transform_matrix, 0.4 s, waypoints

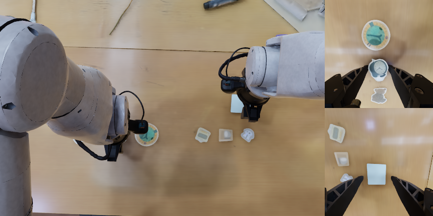R 360 -220 32, -1 0 -100, 100 -7 -1, 71. L 272 120 14, -3 0 -100, -100 0 3, 49. Camera 149 0 858, 23 0 -97, 0 -100 0
right matrix: 0.072 0.997 -0.011 0.360 0.997 -0.072 -0.002 -0.220 -0.003 -0.011 -1.000 0.032; gripper: 0.071
left matrix: -0.003 -1.000 -0.027 0.272 -1.000 0.003 0.000 0.120 0.000 0.027 -1.000 0.014; gripper: 0.049

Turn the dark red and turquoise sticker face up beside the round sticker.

right matrix: 0.074 0.997 -0.015 0.360 0.997 -0.074 0.009 -0.219 0.008 -0.016 -1.000 0.016; gripper: 0.065
left matrix: -0.011 -1.000 -0.029 0.273 -1.000 0.011 -0.015 0.120 0.015 0.029 -0.999 0.022; gripper: 0.060
